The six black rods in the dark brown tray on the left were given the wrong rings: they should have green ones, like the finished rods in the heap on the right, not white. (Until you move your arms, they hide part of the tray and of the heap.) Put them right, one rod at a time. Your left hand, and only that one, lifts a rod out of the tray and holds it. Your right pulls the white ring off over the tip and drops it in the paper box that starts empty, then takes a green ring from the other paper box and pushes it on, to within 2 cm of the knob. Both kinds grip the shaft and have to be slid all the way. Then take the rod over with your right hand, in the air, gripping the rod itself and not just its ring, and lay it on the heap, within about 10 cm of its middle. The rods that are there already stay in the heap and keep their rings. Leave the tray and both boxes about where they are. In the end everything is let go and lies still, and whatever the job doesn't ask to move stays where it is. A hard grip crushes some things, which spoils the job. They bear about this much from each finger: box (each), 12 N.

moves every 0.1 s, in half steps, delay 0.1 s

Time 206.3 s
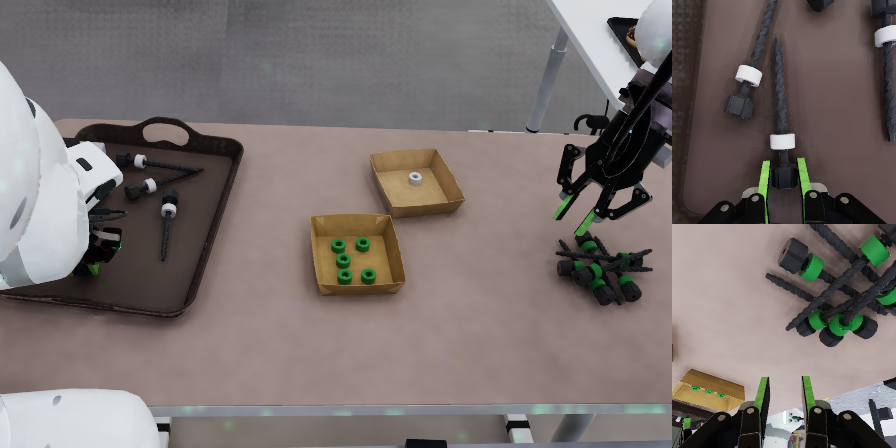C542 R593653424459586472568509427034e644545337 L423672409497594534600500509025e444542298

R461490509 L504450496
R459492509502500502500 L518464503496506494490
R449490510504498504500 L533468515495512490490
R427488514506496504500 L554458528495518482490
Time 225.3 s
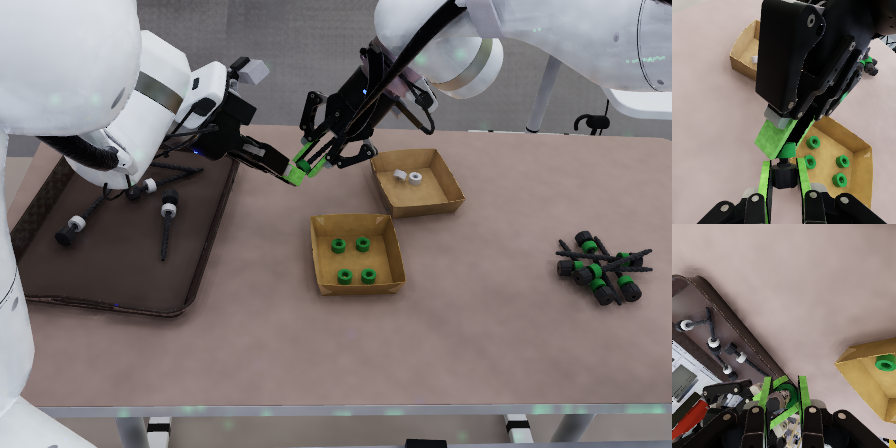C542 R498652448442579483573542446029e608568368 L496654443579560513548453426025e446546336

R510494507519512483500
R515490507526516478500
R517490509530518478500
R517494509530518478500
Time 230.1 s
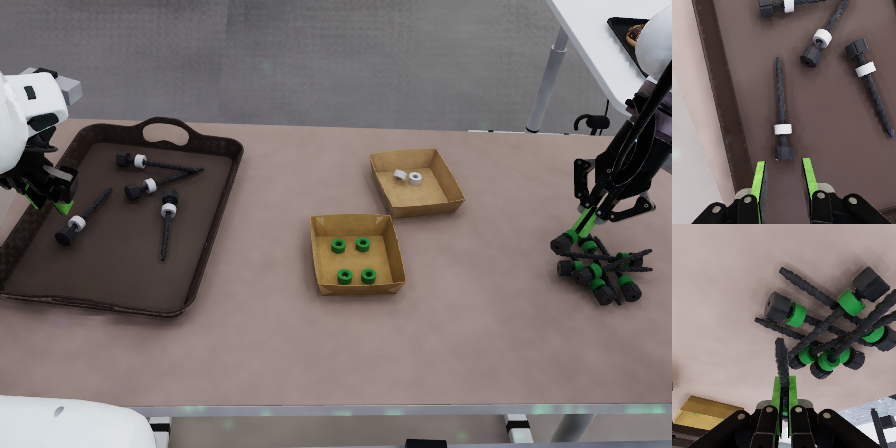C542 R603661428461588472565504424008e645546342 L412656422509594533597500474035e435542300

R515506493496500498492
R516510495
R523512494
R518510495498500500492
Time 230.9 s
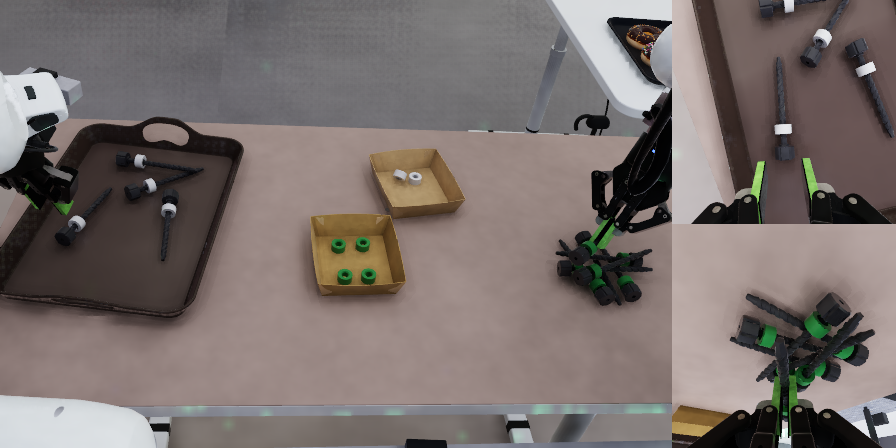C542 R609663426462587469564501423008e646546342 L412656422509594533597500474035e435542300

R510506497
R504502498
hold
hold
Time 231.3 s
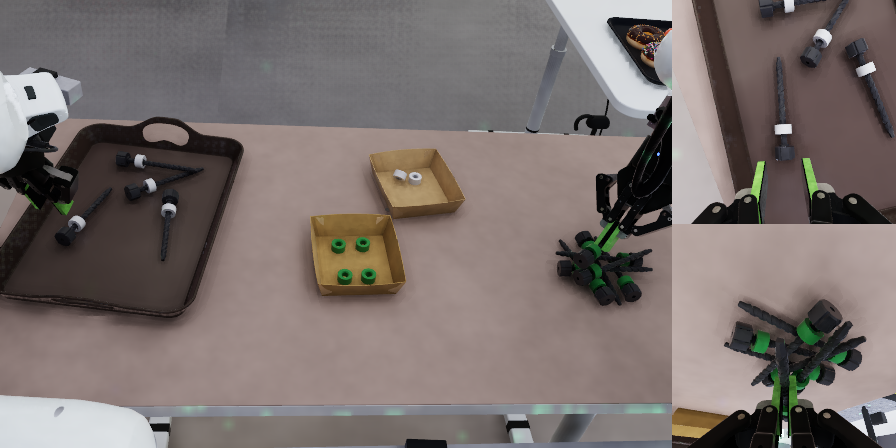C542 R611664425462587468564500423008e646546343 L412656422509594533597500474035e435542300

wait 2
R502508500
R500514500
R500514500
R500514502
R500512502
R500514502
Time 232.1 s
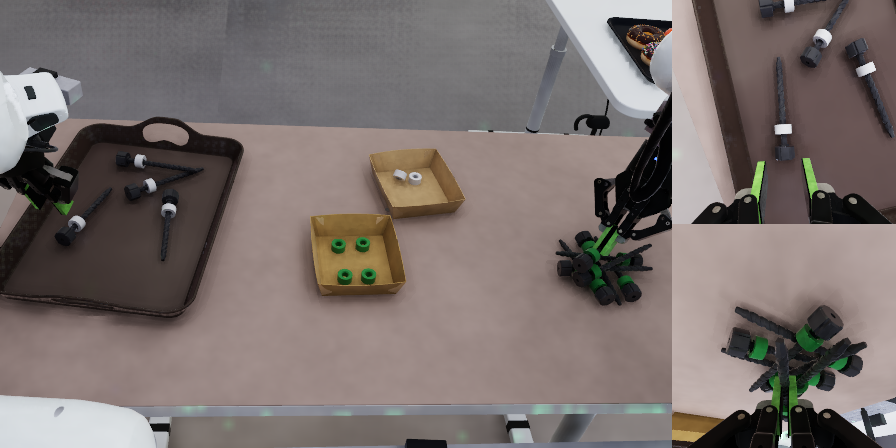C542 R611666425462587468564500423008e645546344 L412656422509594533597500474035e435542300

R500514502
R502518500
R502518498
R500500500
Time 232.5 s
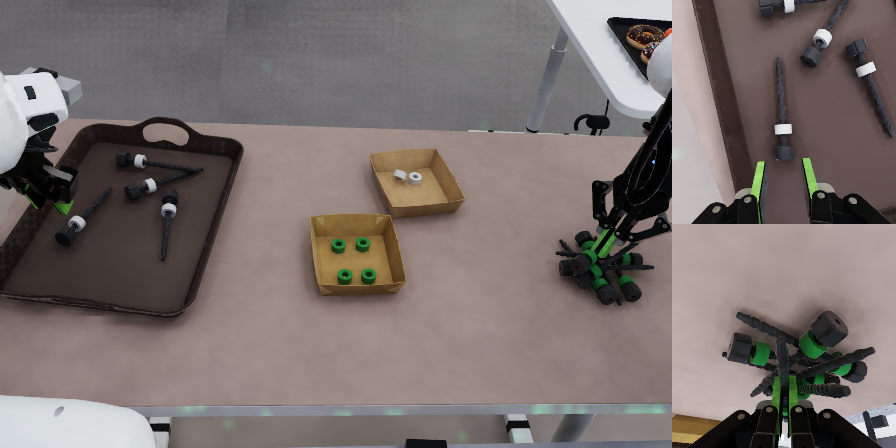C542 R611668426461587469564500423008e645546345 L412656422509594533597500474035e435542300

R500500500
hold
hold
hold
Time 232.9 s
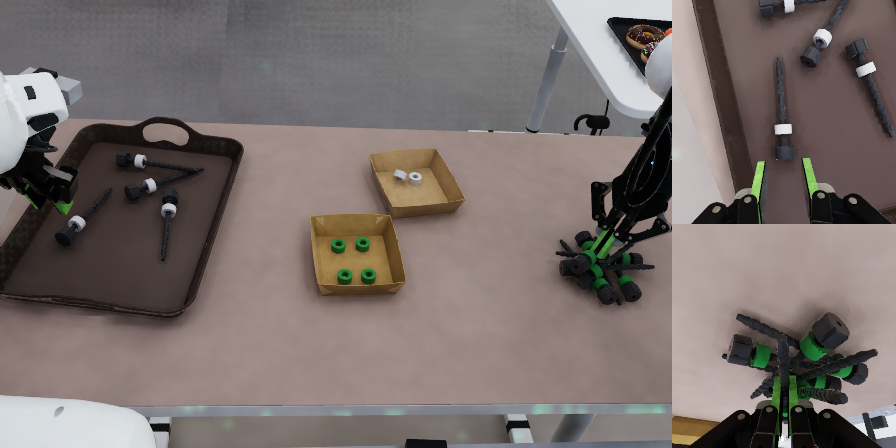C542 R611668426462587468564500423008e644546345 L412656422509594533597500474035e435542300

hold
R500502500500502500514 L502528502
R500502500500502500511 L502558504
R500488500500500500511 L502572506
R500472502 L501562508
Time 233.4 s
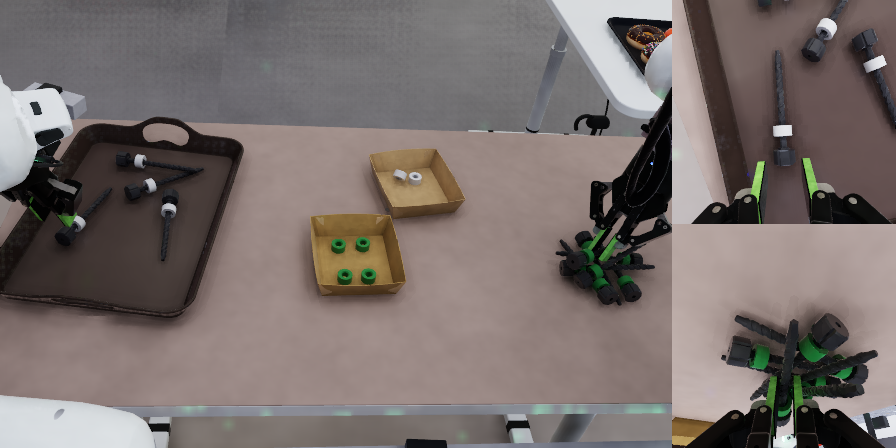C542 R611669426462587469564500423018e645546344 L413664422508594532597500474035e435542305

R494450500 L502538506
R490440499500500502500 L502530504
R472452500502498502515 L502516502
R458468505504496502515 L500510502
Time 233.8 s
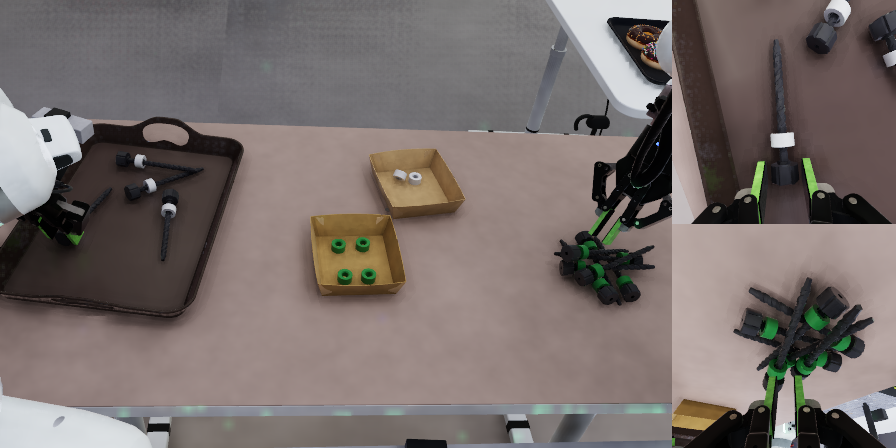C542 R609659426461587469564502423020e646546341 L413672423509594533597500474035e434542314

R443482506504496502513 L500504502502500500465
R439482509504498504500 L500502500500500500465
R441482510504498506500 L500498500500500500468
R441482512506496504500 L500494498500500500475
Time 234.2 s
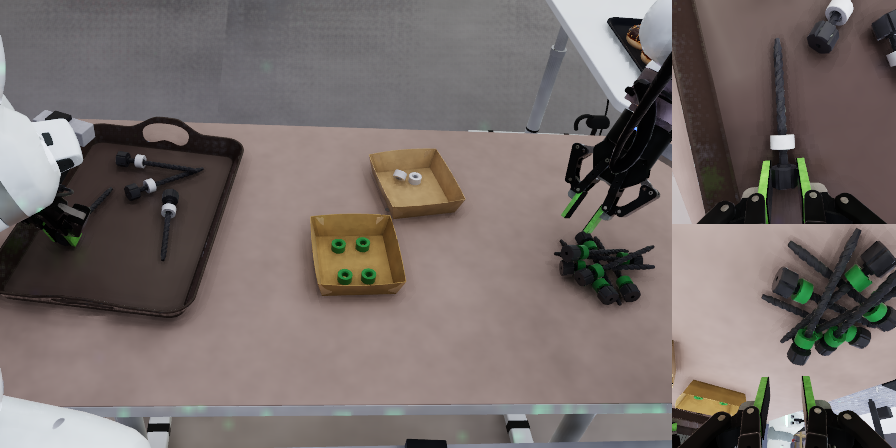C542 R597655428459586470566506425034e645545340 L413673424508594533597500474025e434542315

R439484509506496504500 L502466498500500498475
R439484509504498504500 L504440498500500498475
R439488511504498504500 L518432501498504494490
R441488512504496504500 L532446502497508492490
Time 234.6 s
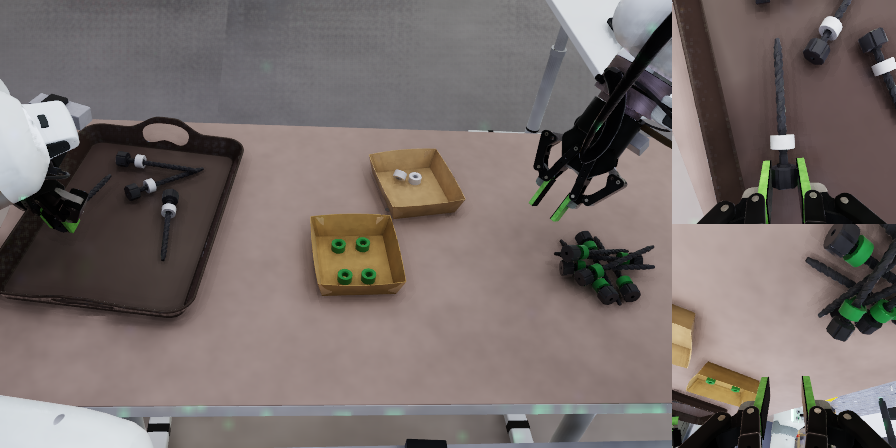C542 R584651429457586472568511428034e643546341 L414665424510594533596499474025e434542309

R437488509504496504500 L553468512495510488490
R439490511506498504500 L563476515495512486490
R439490511506498504500 L569488515495514484490
R437492509504498504500 L567492515497514484490
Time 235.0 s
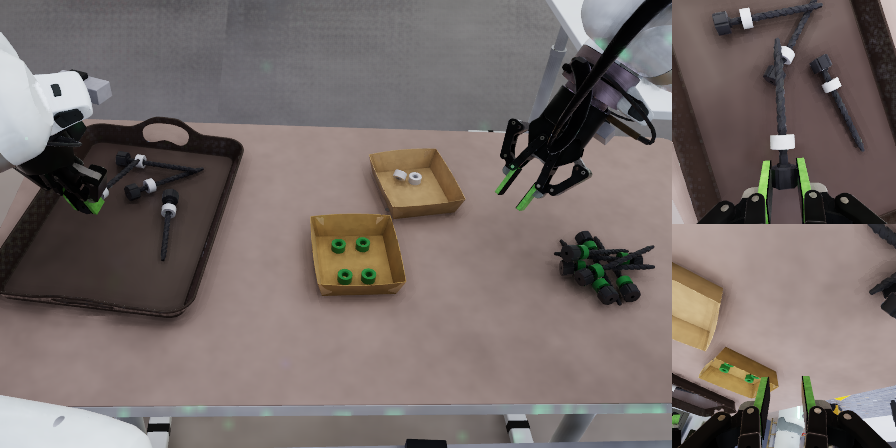C542 R572649431455586474570516430034e639547344 L425658426520594529594490466025e434542306

R437492511504496504500 L567496517497514484490
R437492513506496504500 L569496517497514482490
R439492511506496504500 L567496517499514482490
R439492511504498504500 L565494517499514482490
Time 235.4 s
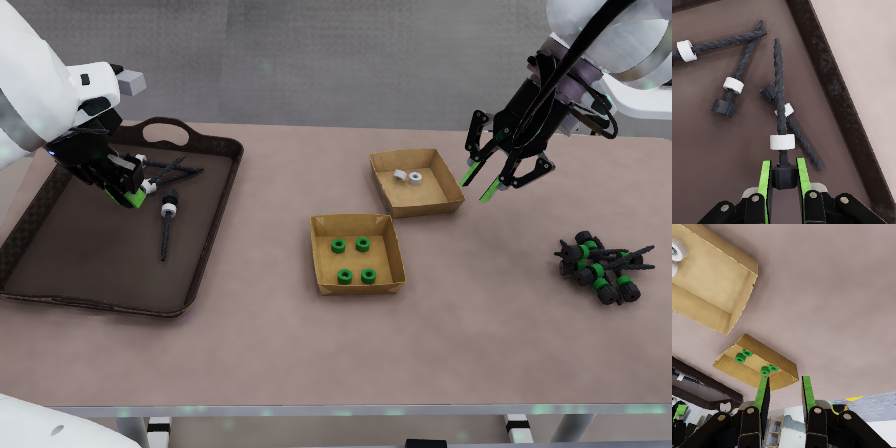C542 R558648433454585476572520433034e635548347 L439658429534591523588479457025e433542310

R439492511504498504500 L569492517501514482490
R437492511504496504500 L569492519501514482490
R437492509506496504500 L569496517501514482490
R437492511506496504500 L567496517501514482490
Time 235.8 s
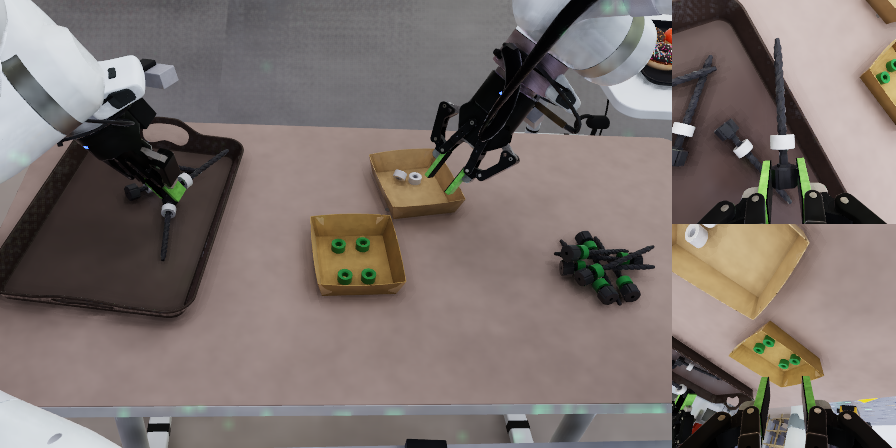C542 R545646435452584477573525436034e630550350 L453657432547586519580469448025e435542316

R437492511504498504500 L567494519504512480490
R437490511504498506500 L569494519506512480490
R437490513506496506500 L569496517507512483490
R437492511506496504500 L569496517507512483490
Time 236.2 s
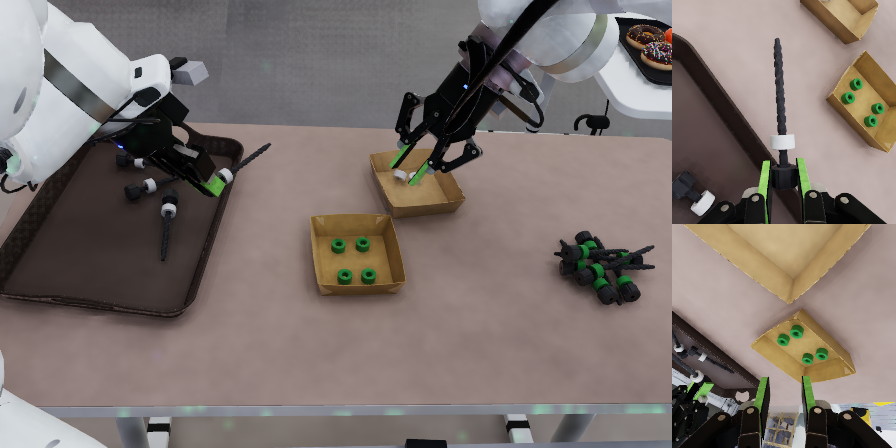C542 R532645437449583479573530439034e625552353 L467656436559579516570460440025e438542323

R437492511504496504500 L569494517507512483490
R437492511504498504500 L567494519508512481490
R439490511504498504500 L569494519508512481490
R439490511506496504500 L569496519509510483490
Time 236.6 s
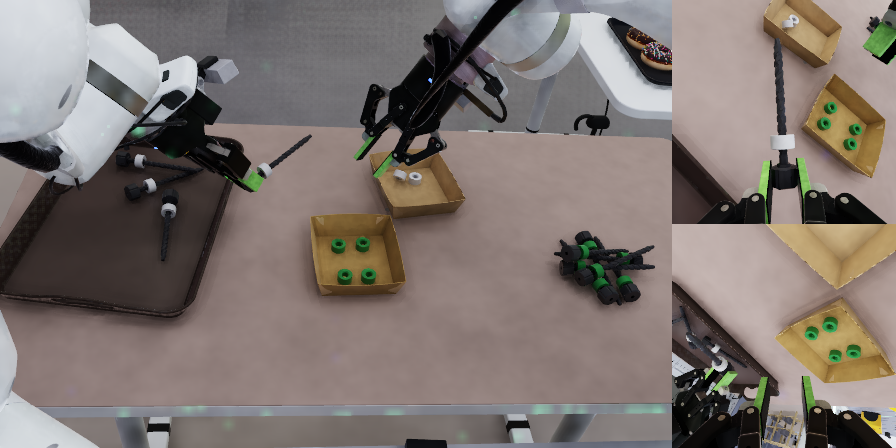C542 R519643439447582480574534442034e620556357 L482655439570571514558456432025e441544329

R463494507 L541498513507506490490
R469496508 L535496509505504490490
R467494506502498502500 L533494509505504488490
R457492507 L543496511507506488490
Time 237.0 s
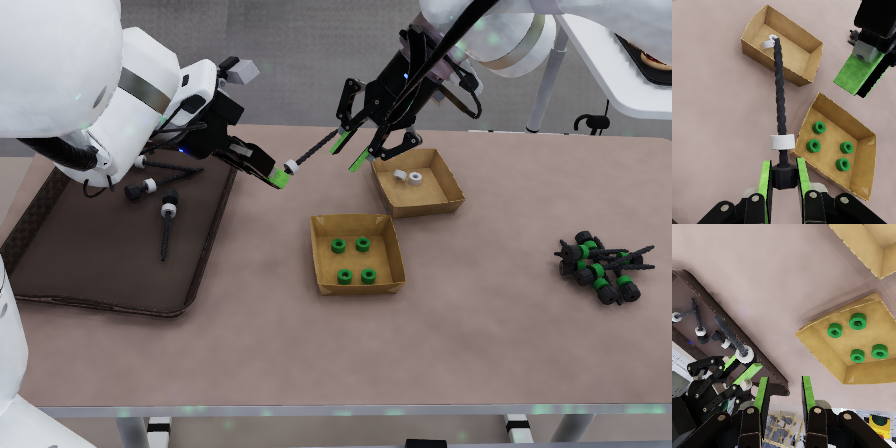C542 R512643440446582481574536444034e616558359 L490655441575565513552454428025e445545333

R476498504 L527500510504504494490
R485496507502500500500 L510496505
R484494505 L500496500
R480496504502498502500 L500496498
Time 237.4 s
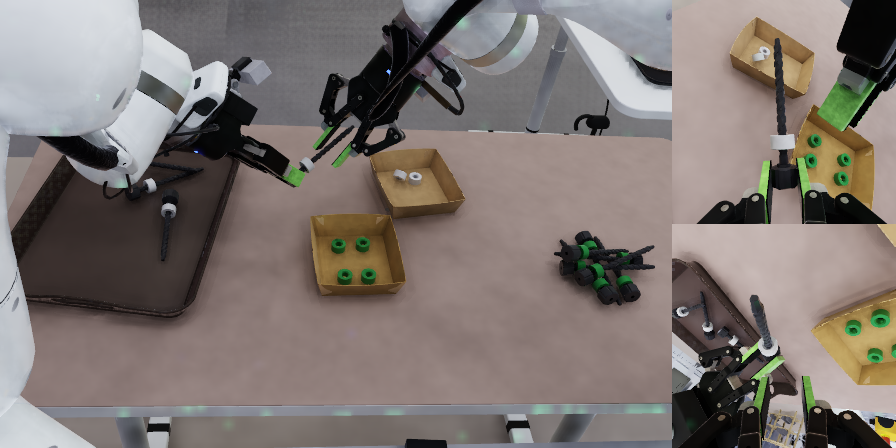C542 R505641441445581482575538446034e613561361 L496655443578561512548454425025e447546336

R482500505
R486496503
R486494503502500502500
R484496503
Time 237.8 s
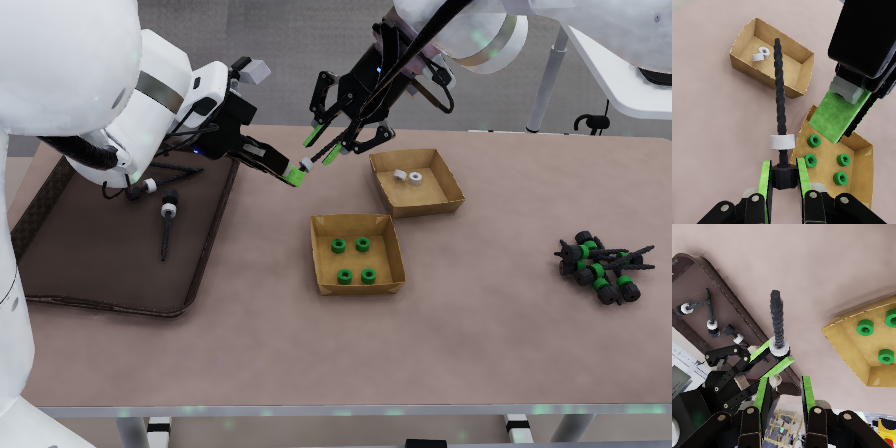C542 R502641442444581482575539446034e612562362 L496654442578561512548454425025e447546336

R488498503
R492498501
hold
hold
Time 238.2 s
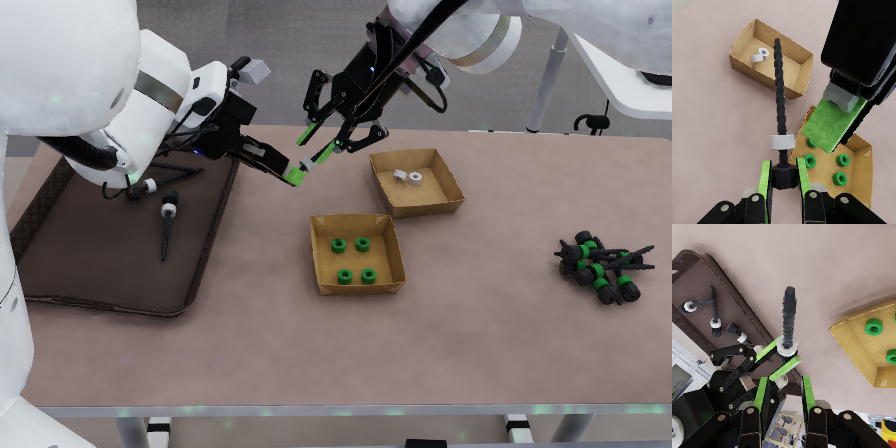C542 R500641442444581482574540447034e611563363 L496654442578561512548454425025e446546336

hold
R499522514500502502500
R498548530498504506500
R495558536498504506500
R492544527500502506500
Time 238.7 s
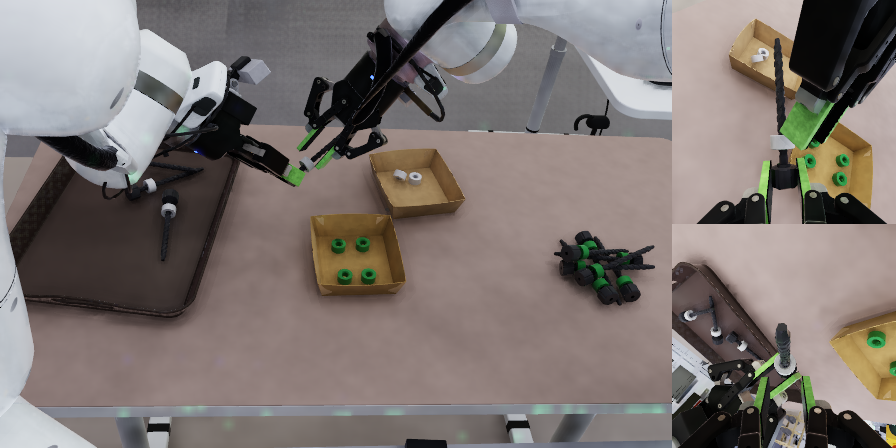C542 R500647446442579482573541445034e610565365 L496654442578561512548454425025e446546336

R489514511
R494508504
R500506504500500500466
R498502504500500500466
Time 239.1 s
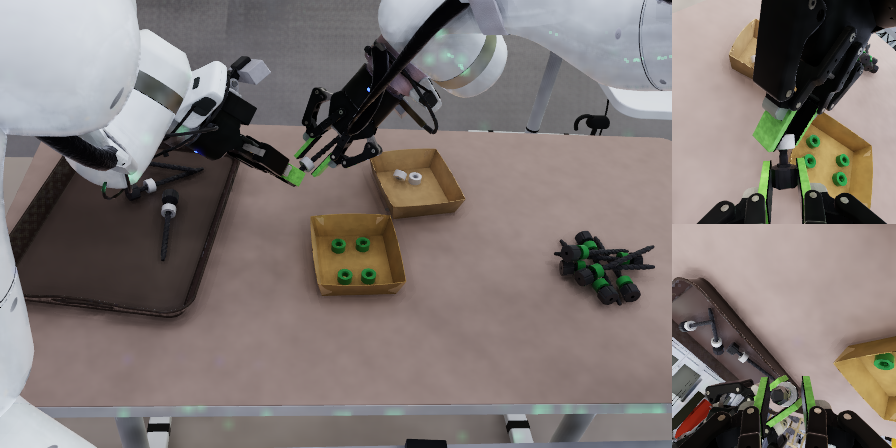C542 R499652448440579483572542444033e608568368 L496654442578561512548454425025e446546336

R502498504500500500469
R506496506500500500478
R523488520500500500479
R537482535500500500479
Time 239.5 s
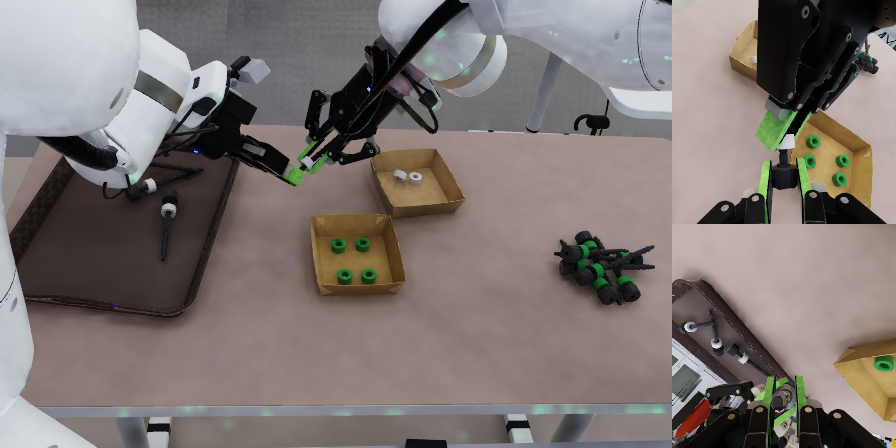C542 R499652449440578483572542444021e608568368 L496654442578561513548454425025e446546336

R549476544500500500479
R549476544
R547476542
R549476544
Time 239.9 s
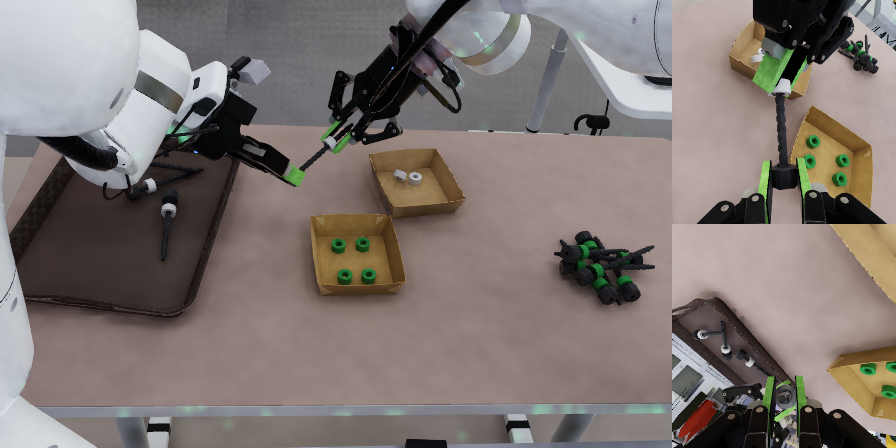C542 R508647458440578483571542444021e612568371 L496654442578561512548454425025e446546336

R551476544
R549478544
R550490534502498498490
R548502526502498496490
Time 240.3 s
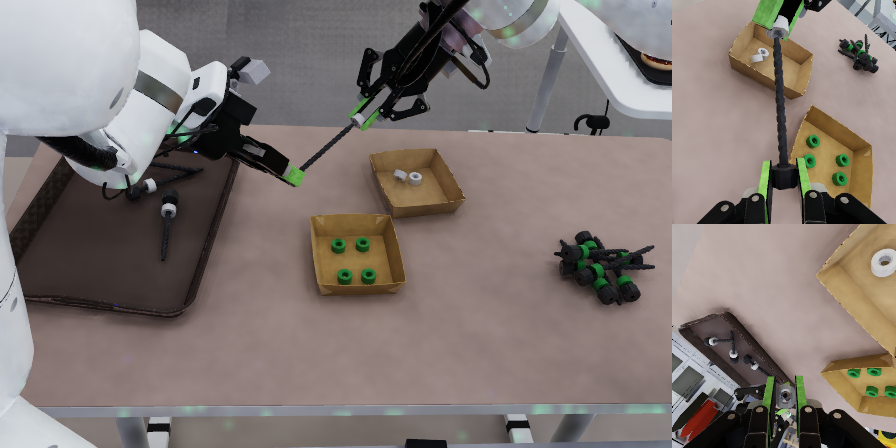C542 R519642467440579483571542444021e615569373 L496654442578561512548454425025e446546336

R549524512504500494490
R552534502507500492490
R554542496509502491490
R554540496509502491490
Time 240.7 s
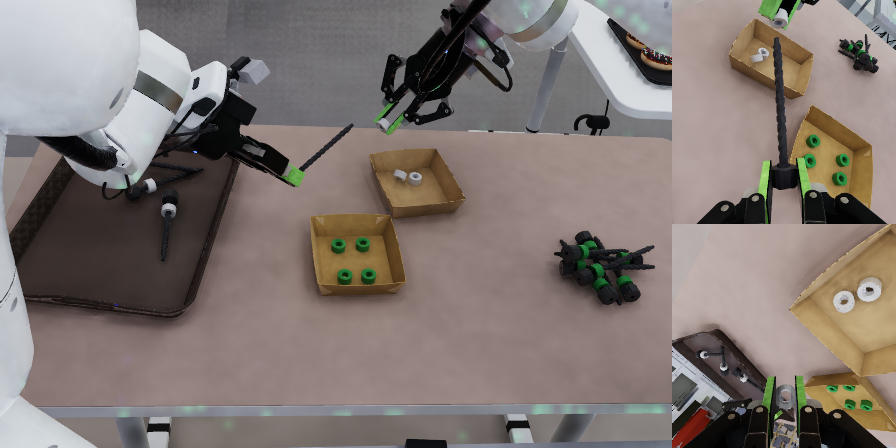C542 R530648470444582486573541445021e618567373 L496654442578561512548454425025e446546336

R554542496509500491490
R554542496509500491490
R548542498509500493490
R540538497507500492490
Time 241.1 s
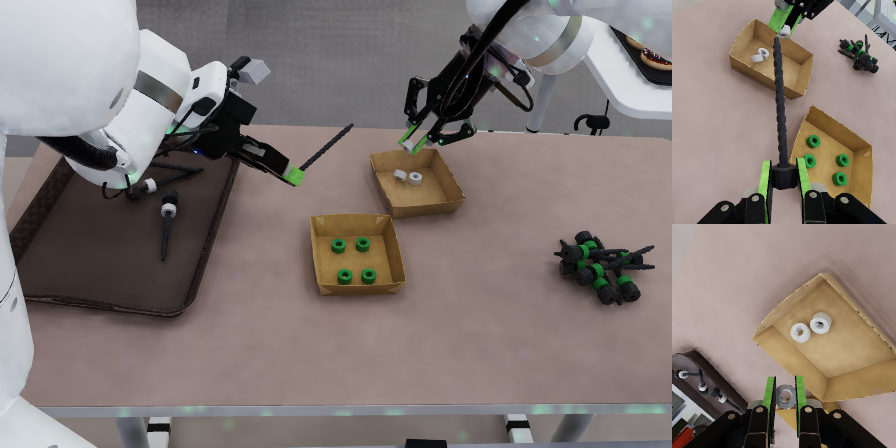C542 R541656469450586491576539447021e620564370 L496654442578561512548454425025e446546336

R530530496504500494490
R520524498504500494490
R516520497504500496490
R514520499504500496490
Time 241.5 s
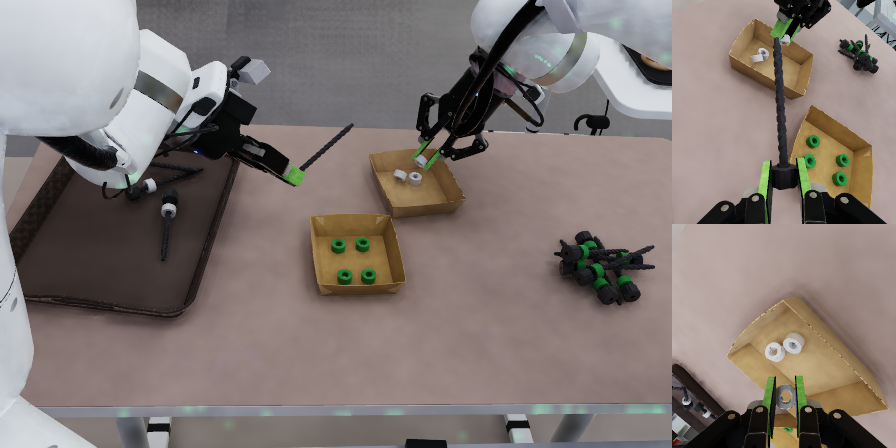C542 R546662469453588493577537448021e620563369 L496654442578561512548454425025e446546336

R512516499
R508512499502500498490
R508512499502500498490
R506508500
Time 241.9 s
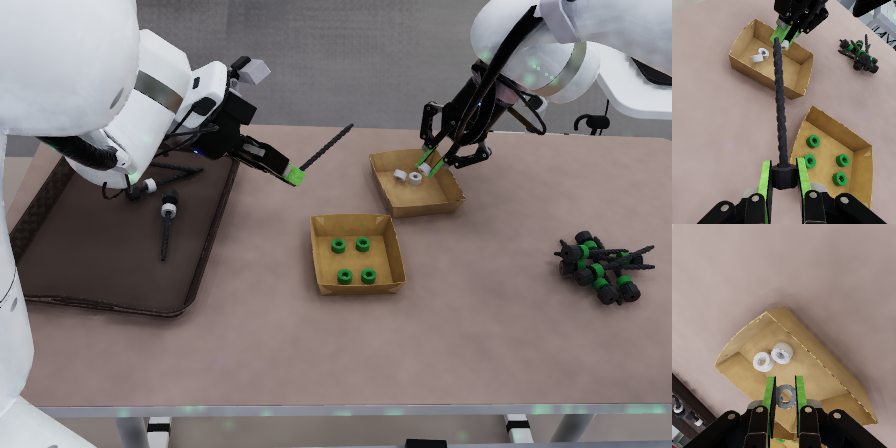C542 R549666469455589495578537449021e620563369 L496654442578561512548454425025e446546336

R506510500502500498514
R506510500502500498507
R506512500502500498507
R504508500
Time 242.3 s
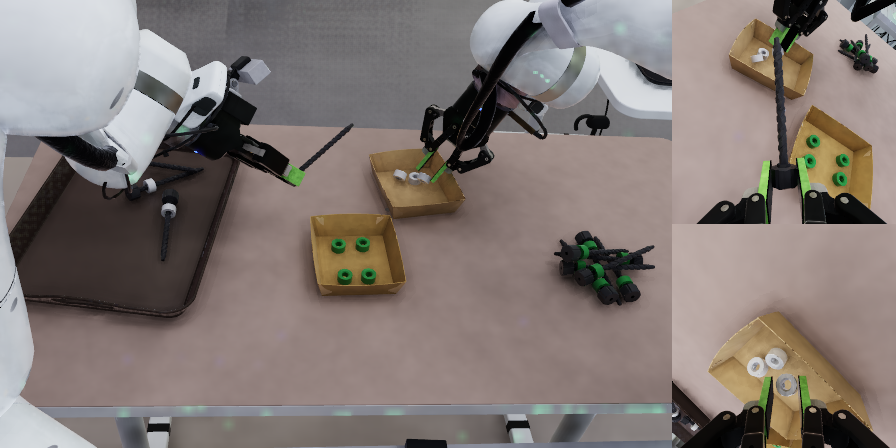C542 R550668469455589496578537449028e620563369 L496654442578561512548454425025e446546336

hold
hold
hold
R489484483509504491500
R479468466513506481500
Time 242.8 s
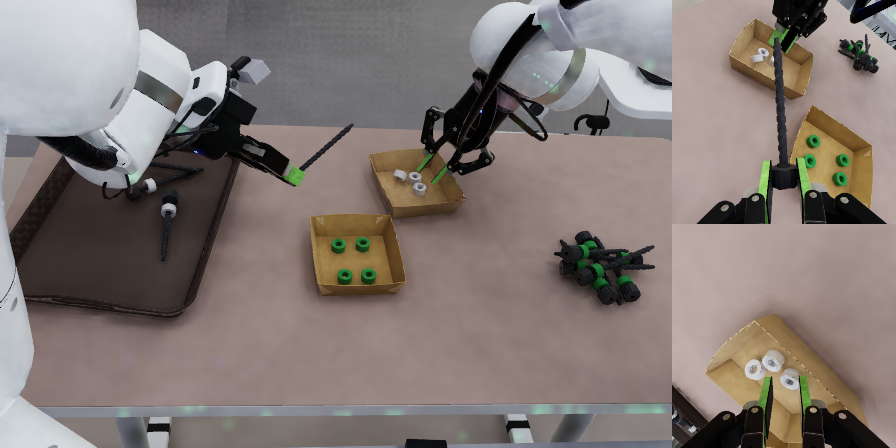C542 R550669469457590497578536449028e620562368 L496654442578561512548454425025e446546336

R468462445516506475500
R474472450516506477500
R481492456516508477500
R474494450516508477500
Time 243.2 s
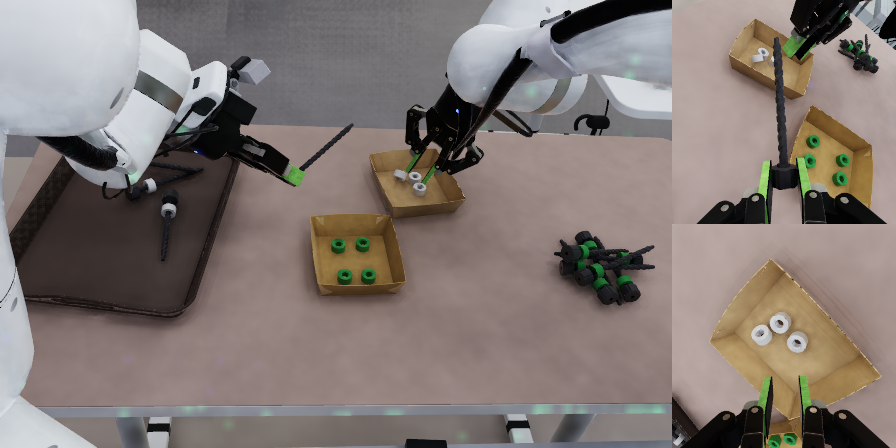C542 R544662461469595507581530450028e619557359 L496654442578561512548454425025e446546336

R470496446516508477500
R472498448516508477500
R474502448516506477500
R470502448516506477500
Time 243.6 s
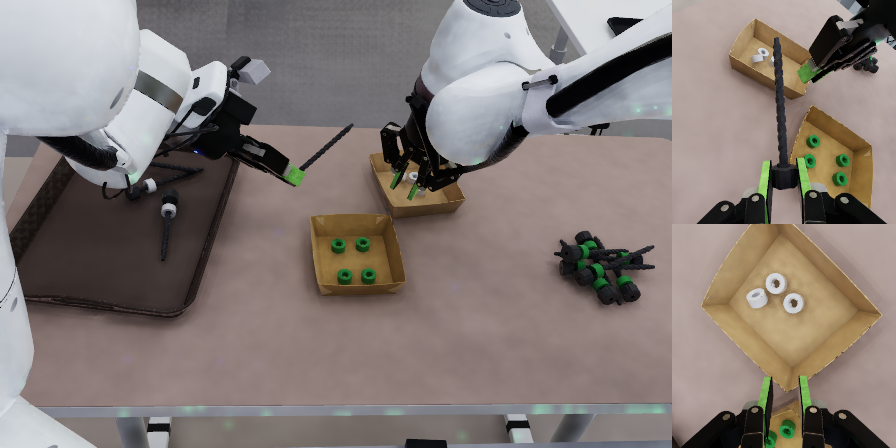C542 R537662448488597521583521449028e616555351 L496654442578561512548454425025e446546336

R472500448516508477500
R472498450518508477500
R470498450518506477500
R470500452516508477500
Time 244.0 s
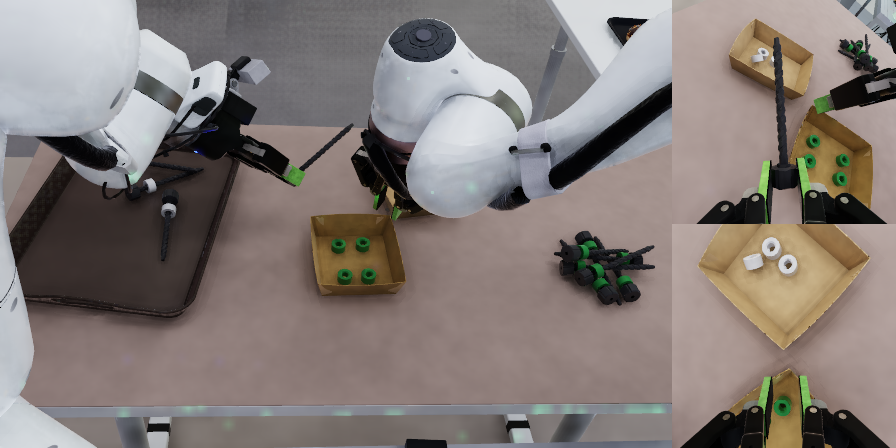C542 R531662438502595531584515448028e613555347 L496654442578561512548454425025e446546336

R470500452516508479500
R467498453516506477500
R471500454516506479500
R475498464513506483500
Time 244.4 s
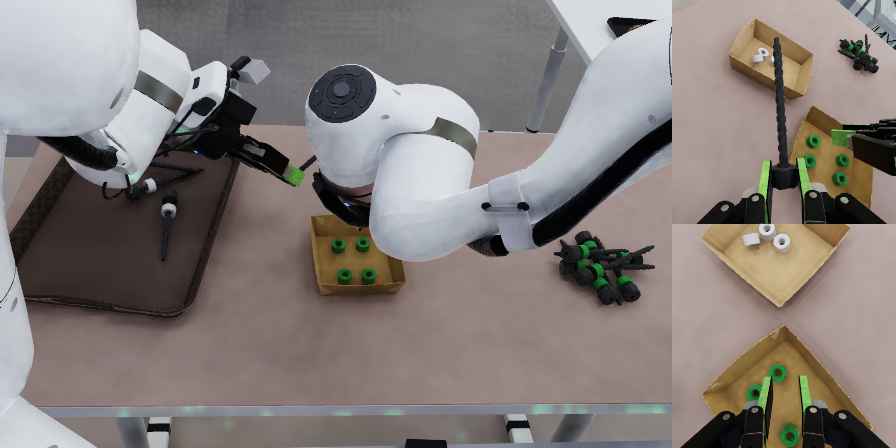C542 R523663425520588542584506446028e605558342 L496654442578561512548454425025e446546336

R480498472509506487500
R491498489505504492500
R491498489504502494500
R493500487506502494500
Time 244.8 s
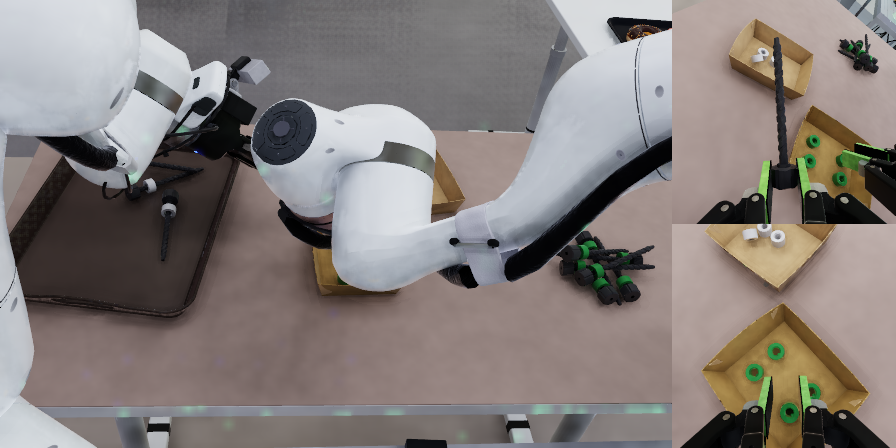C542 R519663420529584546583503444028e599561339 L496654442578561512548454425025e446546336

R489500481507502492500
R489500485505502492500
R492498493502502494500
R494498494502502496500
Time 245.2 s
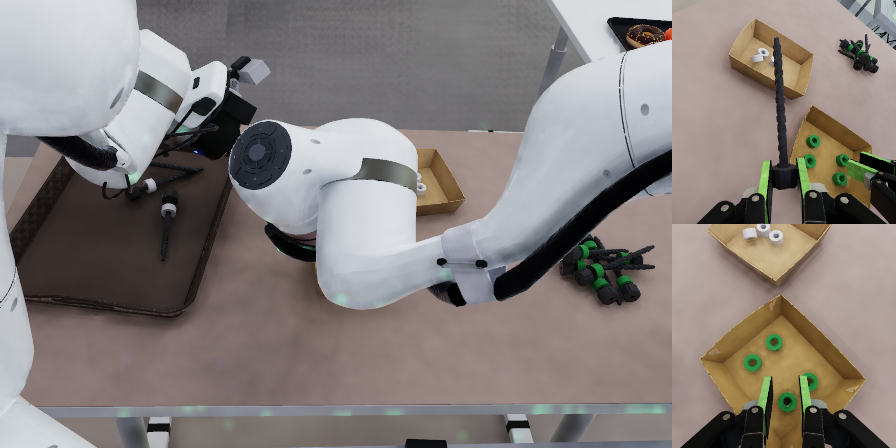C542 R518663416532581549582501443028e596563338 L496654442578561512548454425025e446546336

R493500487504502494500
R493500487504502494500
R494500496
hold
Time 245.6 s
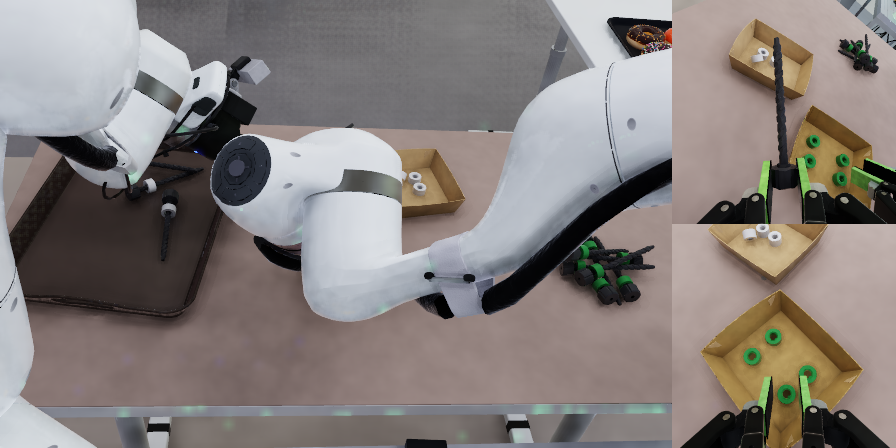C542 R516663414536579550582500442028e594565337 L496654442578561512548454425025e446546336

R504498504
hold
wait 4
R500526498
R498554498
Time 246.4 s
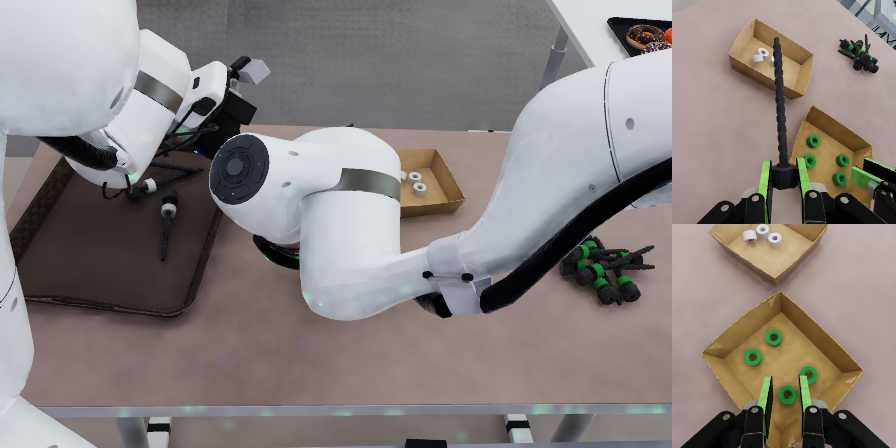C542 R516663415536579550582500442028e593565337 L496654442578561512548454425025e446546336

R496560502
R496544504
R496516502
R498510500
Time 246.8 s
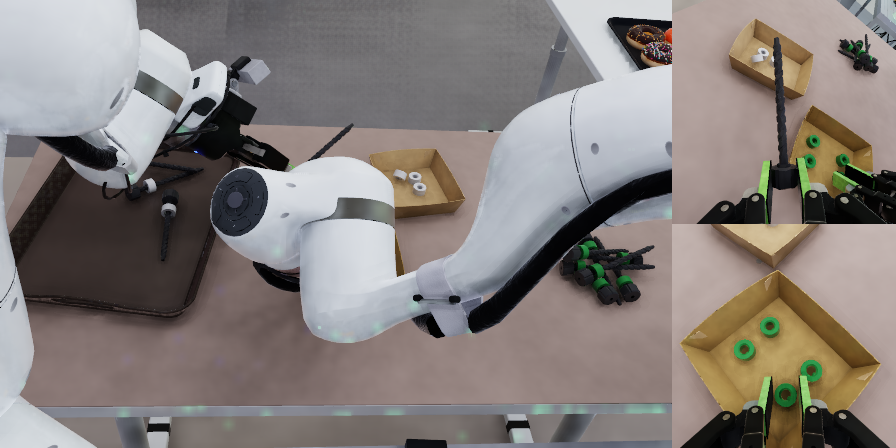C542 R516672414536579550582499442028e590568338 L496654442578561512548454425025e446546336

R498510502500500502472
R498506502500500502472
R498502502500500500474
R500498500500500500479
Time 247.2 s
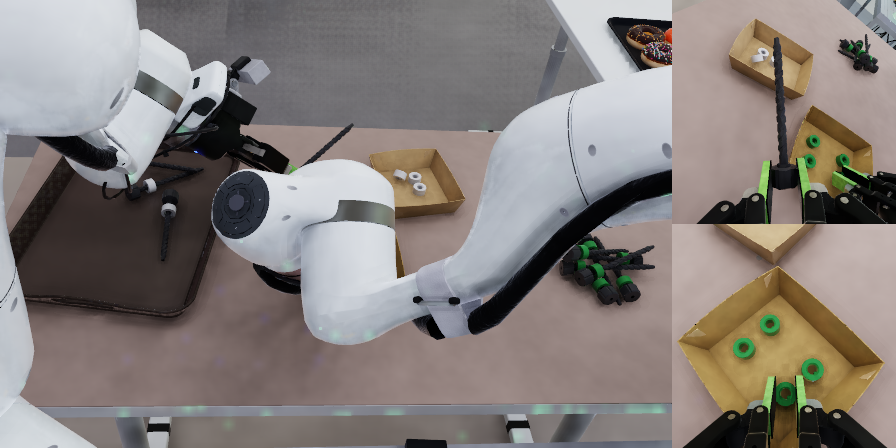C542 R516674414536579550582500442021e590568338 L496654442578561512548454425025e446546336

R500478502500500500479
R500456502500500502479
R503440512495500508490
R506440521491498513490
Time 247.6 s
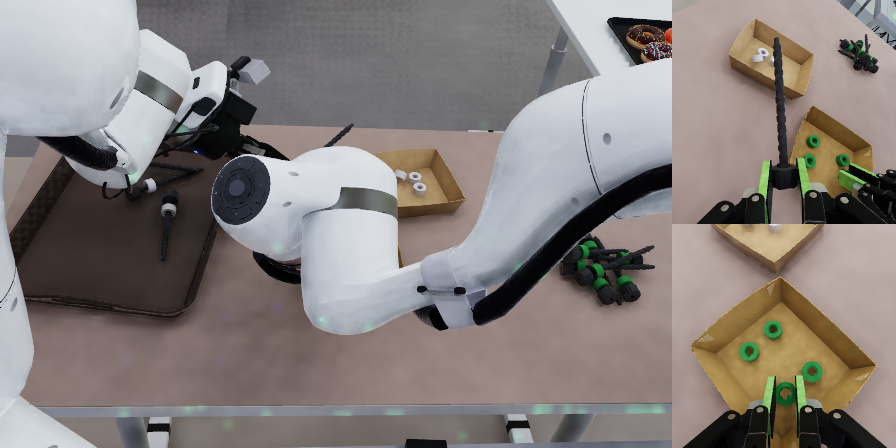C542 R516667415535580550582501442021e593566338 L496654442578561512548454425025e446546336

R509452535484496521490
R509458541480494527490
R510468549478492528490
R512472555480492529490
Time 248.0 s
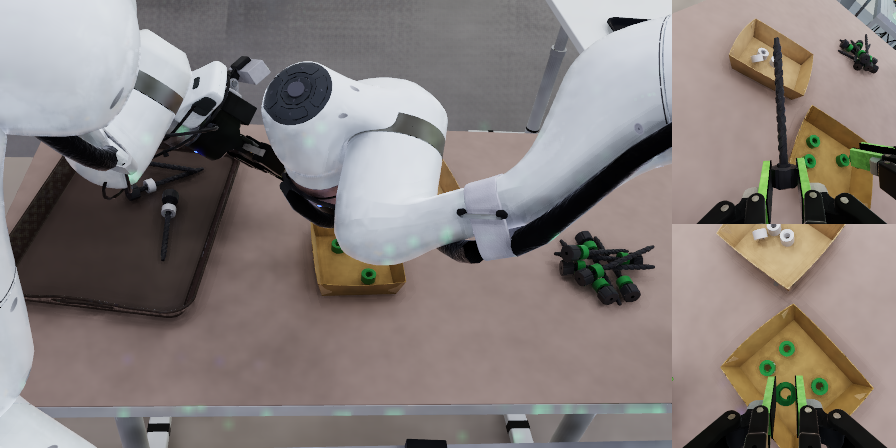C542 R517656422520589541583507444021e603559341 L496654442578561512548454425025e446546336

R510478555480494529490
R510480555480494529490
R510480557480492531490
R510482559480492531490
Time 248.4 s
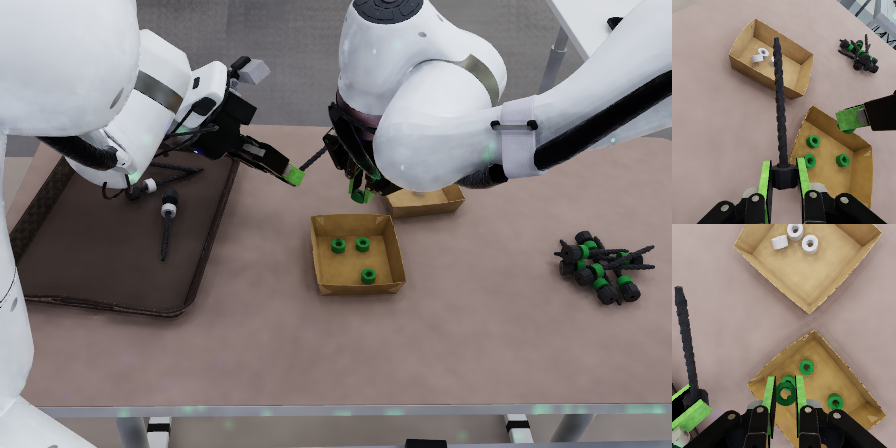C542 R520651435499596528583517447021e611555346 L496654442578561512548454425025e446546336

R510482559478492528490
R507482561478492528490
R505482563480494529490
R505484563480494529490
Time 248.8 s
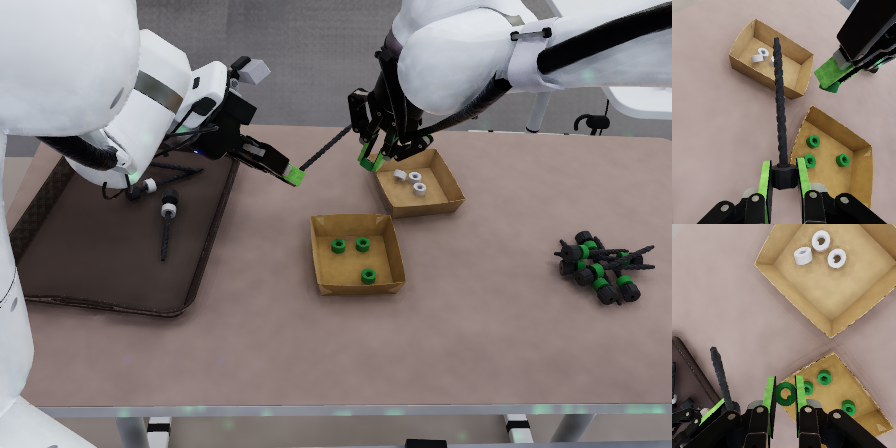C542 R522647446480597515581525448021e615555351 L496654442578561512548454425025e446546336

R502484558480492529490
R500486552482494525490
R501492540487496517490
R490492527489496517490
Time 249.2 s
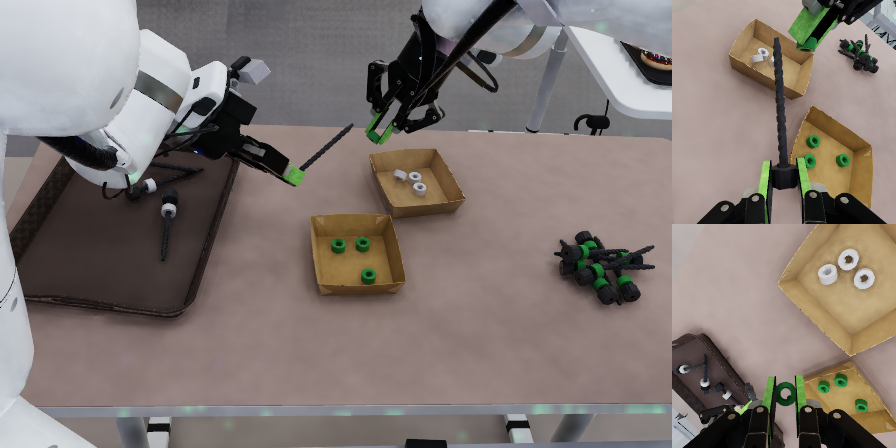C542 R525643458461592500578533447021e616559360 L496654442578561512548454425025e446546336

R486492525489496519490
R492496527489496517490
R494500520491496511490
R487498511493498510490
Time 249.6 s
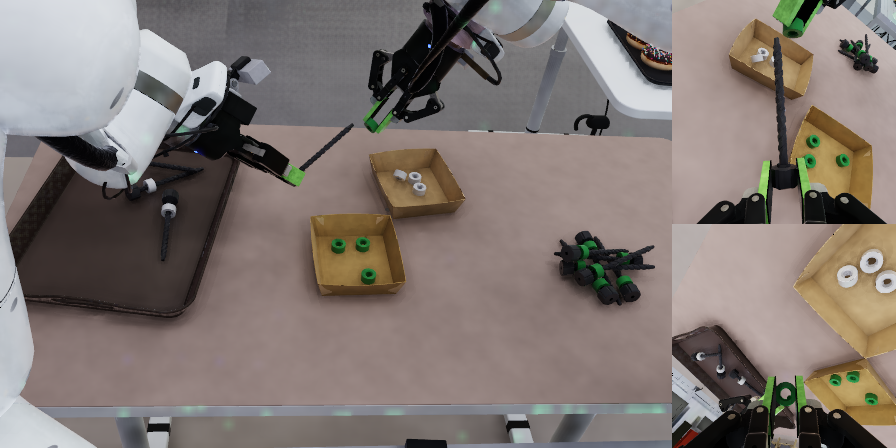C542 R524642464450586492575538446021e616563367 L496654442578561512548454425025e446546336

R485498509493498510490
R487500513491498511490
R489502515491498511490
R487502513493496512490
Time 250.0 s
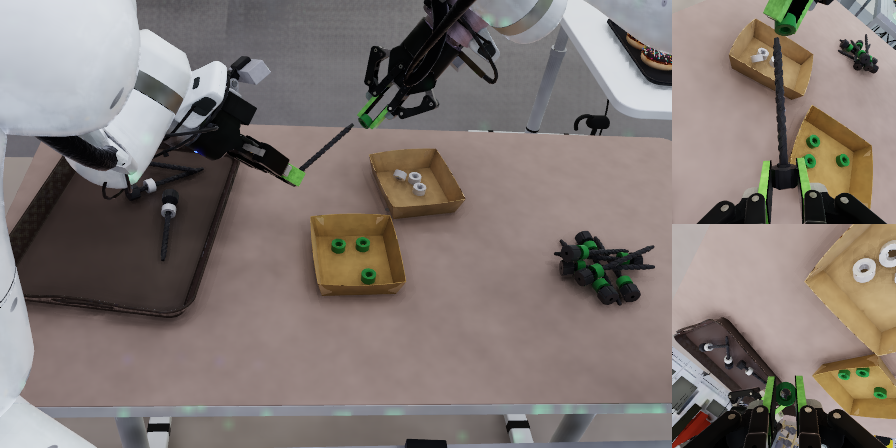C542 R521641466444581486573541445021e615566371 L496654442578561512548454425025e446546336

R489500507495498508490
R494500506
hold
hold
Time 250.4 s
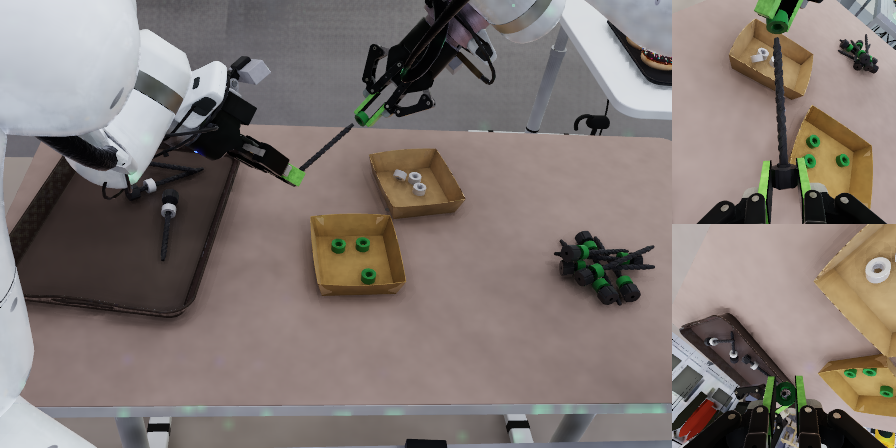C542 R520641467441579483572542445021e615569374 L496654442578561512548454425025e446546336

hold
hold
R492504497
R485504493
R479508484500498498490
